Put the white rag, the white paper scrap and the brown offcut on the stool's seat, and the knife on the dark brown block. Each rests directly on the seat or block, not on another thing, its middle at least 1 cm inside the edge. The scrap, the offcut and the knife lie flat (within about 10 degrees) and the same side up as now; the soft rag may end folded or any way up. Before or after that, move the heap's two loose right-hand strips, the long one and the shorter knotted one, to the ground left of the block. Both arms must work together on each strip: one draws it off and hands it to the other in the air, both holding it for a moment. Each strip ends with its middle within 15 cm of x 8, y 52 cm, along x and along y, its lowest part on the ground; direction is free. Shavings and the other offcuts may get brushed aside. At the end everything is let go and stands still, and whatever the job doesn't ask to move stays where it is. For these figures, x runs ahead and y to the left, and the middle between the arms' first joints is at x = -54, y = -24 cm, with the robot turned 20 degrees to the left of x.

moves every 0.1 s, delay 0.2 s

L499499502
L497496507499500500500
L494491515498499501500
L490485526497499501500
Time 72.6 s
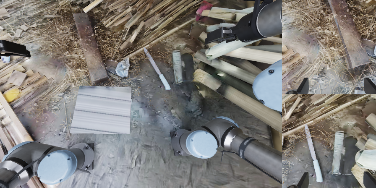C570 R583587341492587548599501514088 L406589317496588547599499511088

L485481538495498502500
L478479551494497503500
L470479563492497503500
L461482575491496503500
L450487586490496502500
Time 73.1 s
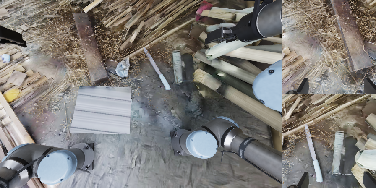C570 R583587341492587548599501514088 L402584328493590543599502513088

L438496594489495502500
L425507601488495501500
L438510578490496501500
L428521580490496500500
L416533580490496499500
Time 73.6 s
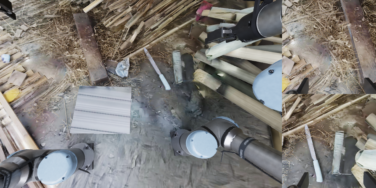C570 R583587341492587548599501514088 L385582354489594532598506517088

L398548585489496499500
L415542567491497499500
L403555564490496498500
L393569558490496497500
L413558544492497497500
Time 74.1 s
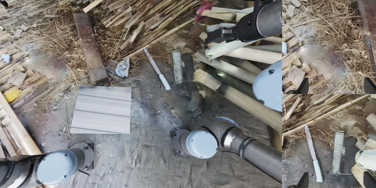C570 R583587341492587548599501514088 L361593377489597521598507520088

L401572540492496497500
L392584533492496496500
L412570523493497497500
L403583517493497496500
L398592509493497496500
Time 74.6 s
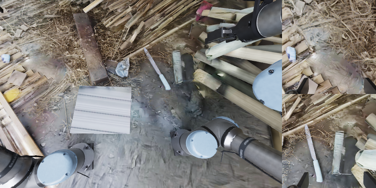C570 R583587341492587548599501514088 L331613391491599512597506523088

L419575505494497496500
L414584498494497496500
L414589491494497495500
L413594484495497495500
L432575485496497496500
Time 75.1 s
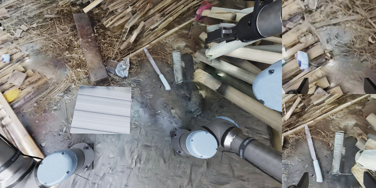C570 R583587341492587548599501514088 L305637393495600505596504526088

L438572482496497496500
L447564481497498497500
L454558482497498497500
L464546484498499498500
L476531489
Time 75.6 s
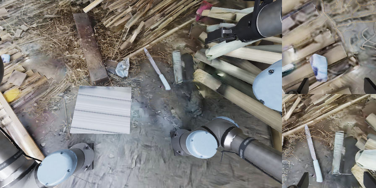C570 R583587341492587548599501514088 L283662388499600501596501529088

L486519493
L493510496
L496505498
L498503500
L499502500
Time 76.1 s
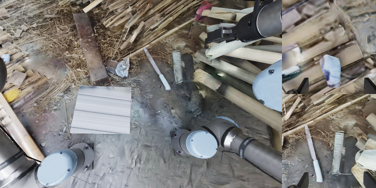C570 R583587341492587548599501514088 L279667386500600500596500529088

hold
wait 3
L497521502
L493560504500502499500
L491580503
L493572502
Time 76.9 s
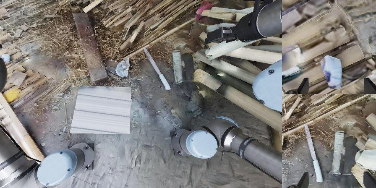C570 R583587341492587548599501514088 L278670386500600500596500529088

L495552501
L498531500
L499516499
L500508499
L500504499
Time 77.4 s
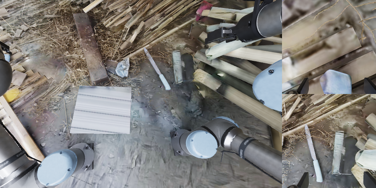C570 R583587341492587548599501514088 L276687387500600500596500528088

L501502499
hold
hold
hold
L500497501
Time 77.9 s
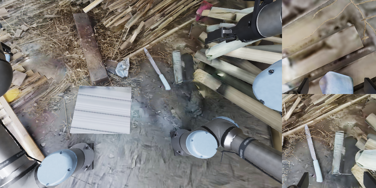C570 R583587341492587548599501514088 L276689386501600500596499527088

L500497501
L499497501
L499497501
L499497501
L500498501
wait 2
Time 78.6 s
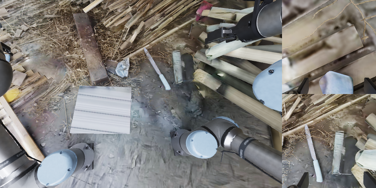C570 R583587341492587548599501514088 L276688386501600500596499527088

hold
L500500500500501500460
L500500500500501500460
L500500500500501500460
hold
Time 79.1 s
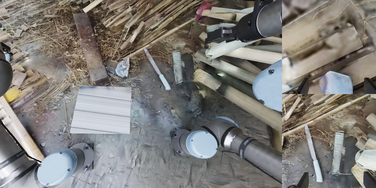C570 R583587341492587548599501514088 L276688387501600500596499527088

L500500500500500500460
L500500500500500500460
L500500500500500500460
L500500500500500500460
L505497503500500500460
